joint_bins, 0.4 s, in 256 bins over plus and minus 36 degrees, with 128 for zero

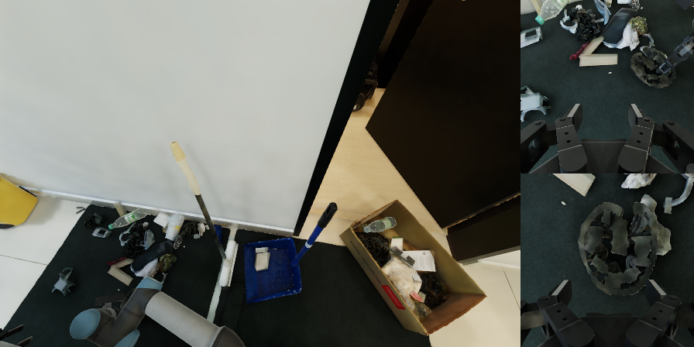R joints -104 -31 38 -108 -88 56, 80 656 132, 2 19 -98, 34 -92 -17, 85. L joints -89 -62 67 -82 -121 115, -17 890 297, 52 -19 -83, -35 -94 0, 55. Camera 214 42 1198, 54 12 -83, 18 -98 -3

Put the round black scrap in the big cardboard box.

130 144 123 130 125 128 255 128 128 128 128 128 128 164
